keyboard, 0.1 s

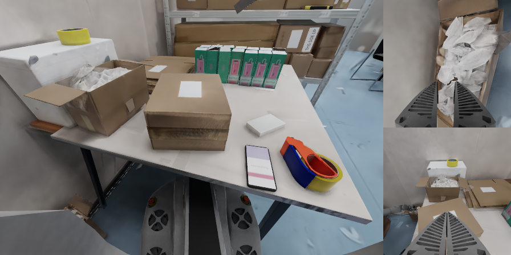R 122 9 490, -79 55 27, 33 2 94, 0. L -712 836 205, -53 80 28, 78 59 -20, 38. Base. Camera 1162, -1 63 78, 100 2 0

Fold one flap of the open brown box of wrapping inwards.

L> d3 r23 s1 z2
